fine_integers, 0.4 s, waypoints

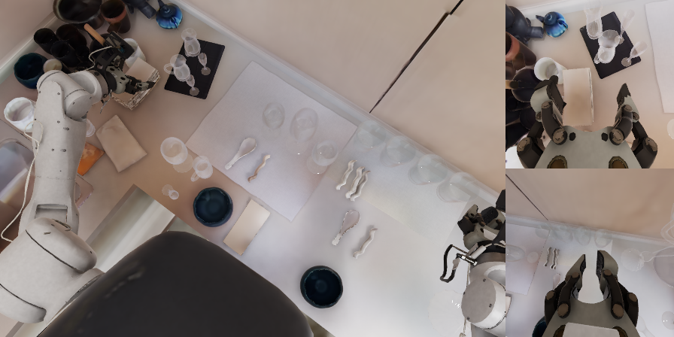R 560 -343 270, 80 16 -57, 19 -98 0, 19. L 425 571 120, 77 3 -64, -5 -99 -11, 96. Camera 202 -4 955, 21 15 -97, 59 -81 0
56036,-34262,26973,-26983,-2594,-14063,1889,42484,57109,12018,-27703,1503,-12921,9574

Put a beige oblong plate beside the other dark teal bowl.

56063,-34256,26992,-26975,-2578,-14074,1959,42112,61314,11788,-27584,1277,-12829,9514
